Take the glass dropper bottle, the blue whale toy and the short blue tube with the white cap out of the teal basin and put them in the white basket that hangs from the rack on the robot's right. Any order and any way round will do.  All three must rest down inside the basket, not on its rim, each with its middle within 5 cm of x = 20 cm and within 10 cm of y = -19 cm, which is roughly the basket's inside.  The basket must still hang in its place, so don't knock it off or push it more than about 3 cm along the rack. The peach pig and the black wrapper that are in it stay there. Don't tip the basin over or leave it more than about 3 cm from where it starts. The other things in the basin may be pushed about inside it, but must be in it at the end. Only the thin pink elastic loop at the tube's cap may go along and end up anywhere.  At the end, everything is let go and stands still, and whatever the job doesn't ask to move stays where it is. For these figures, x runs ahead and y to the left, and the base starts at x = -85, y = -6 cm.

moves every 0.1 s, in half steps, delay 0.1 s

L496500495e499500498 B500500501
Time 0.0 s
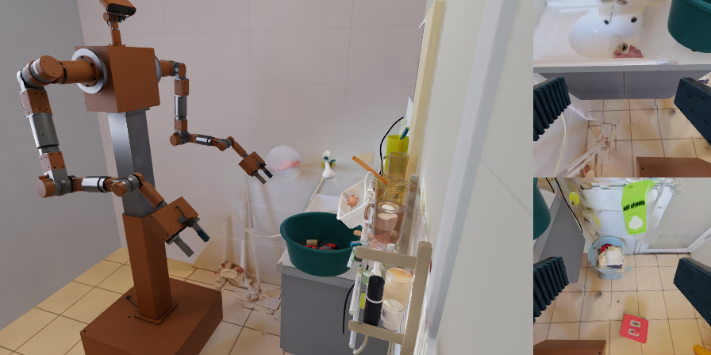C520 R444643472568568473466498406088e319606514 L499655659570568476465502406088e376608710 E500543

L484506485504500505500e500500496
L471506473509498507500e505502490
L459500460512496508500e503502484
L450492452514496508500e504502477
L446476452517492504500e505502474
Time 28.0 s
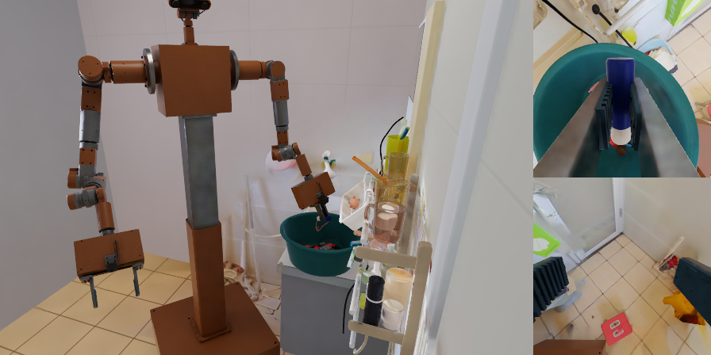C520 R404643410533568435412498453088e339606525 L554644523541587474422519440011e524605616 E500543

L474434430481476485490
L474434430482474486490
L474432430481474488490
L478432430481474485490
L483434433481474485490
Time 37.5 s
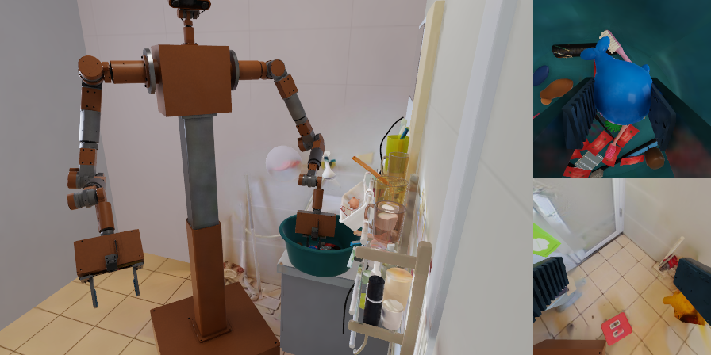C520 R404643410533568435412498453088e339606525 L546689535493598480401496514037e557592624 E500543

hold
hold
hold
L502476492494490495490
L503452481489478490490
L499442479485474490490
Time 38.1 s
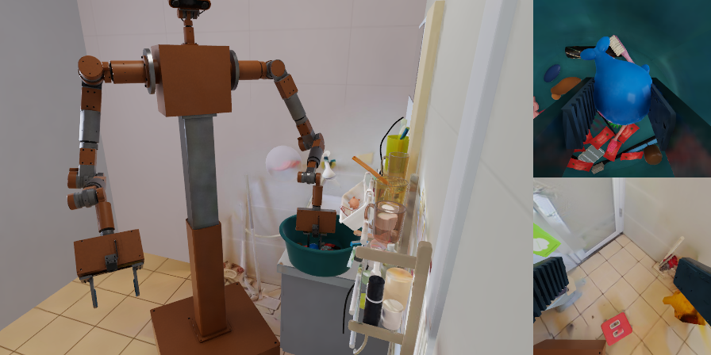C520 R404643410533568435412498453088e339606525 L547685534498597477400499508037e557592626 E500543

L500438478483474489490
L500438478483474489490
L500438475483472489490
L499438477483472489490
L501438476484472487490
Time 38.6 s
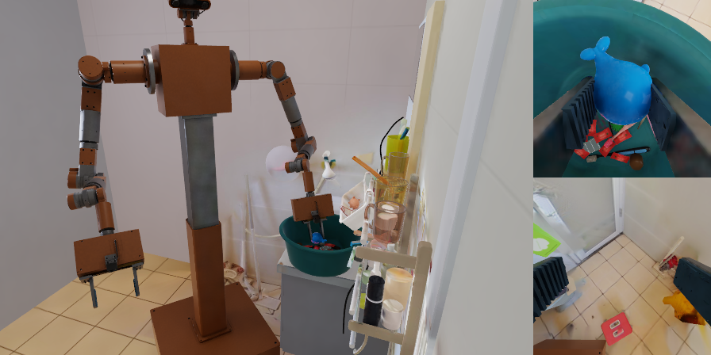C520 R404643410533568435412498453088e339606525 L548667527517592464402510481037e548597631 E500543

L500438478485472490490
L500436475483474489490
L500438473484474487490
L500438475483472489490
L500436473483472489490
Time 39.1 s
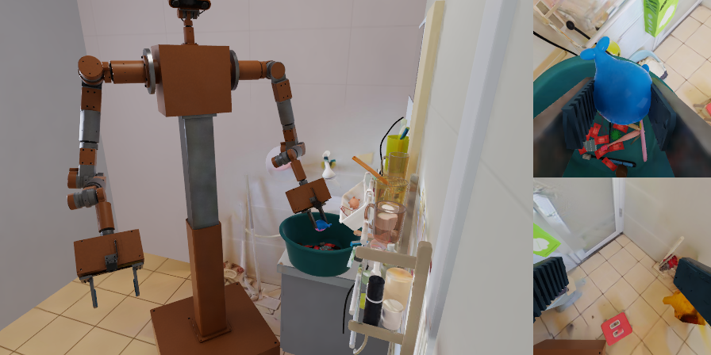C520 R404643410533568435412498453088e339606525 L550649521539582458413517453037e535603628 E500543

L502438474483474489490
L500438473483474489490
L502436474483472489490
L501436471483472489490
L500438473483474489490
